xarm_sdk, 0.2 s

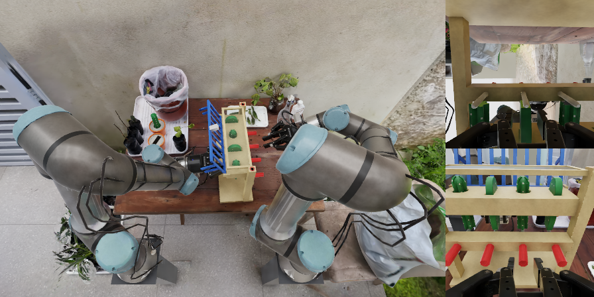R 424 -198 171, -6 86 -50, 100 7 -1, 30. L 348 -51 164, 9 -99 10, 100 9 1, 38. Camera -134 -17 1036, 52 0 -85, 0 -100 0
right.set_servo_cartesian([423.6, -198.4, 171.2, -179.1, -59.9, 93.1])
right.set_gripper_position(294)
left.set_servo_cartesian([347.7, -51.4, 164.2, 2.9, 84.1, -81.9])
left.set_gripper_position(371)

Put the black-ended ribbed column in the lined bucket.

right.set_servo_cartesian([424.8, -199.8, 170.9, -179.1, -60.2, 93.2])
right.set_gripper_position(291)
left.set_servo_cartesian([373.6, -9.9, 164.9, 0.9, 85.1, -84.3])
left.set_gripper_position(448)
